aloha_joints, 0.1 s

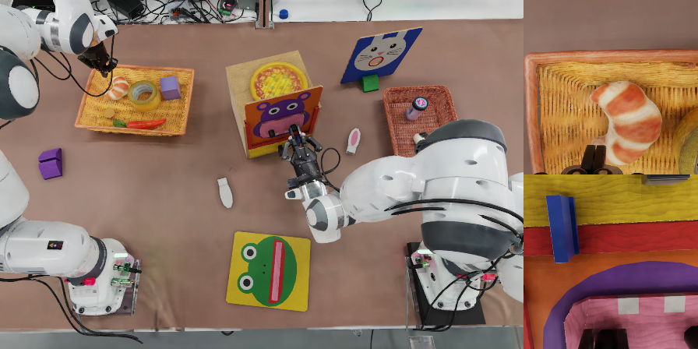R joints 81 34 -8 -137 -119 88 -4, 377 -79 165, 95 26 15, -26 97 0, 19. L joints -4 29 6 -105 11 135 1, 648 590 117, 2 19 -98, -12 -97 -19, 0. Camera -98 23 1034, 35 0 -94, -1 -100 -1
[-0.070, 0.507, 0.101, -1.826, 0.188, 2.365, 0.016, 0.00, 1.420, 0.590, -0.138, -2.396, -2.076, 1.534, -0.078, 0.22]

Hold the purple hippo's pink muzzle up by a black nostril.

[-0.046, 0.496, 0.082, -1.849, 0.170, 2.388, 0.088, 0.48, 1.420, 0.590, -0.137, -2.396, -2.074, 1.534, -0.079, 0.00]
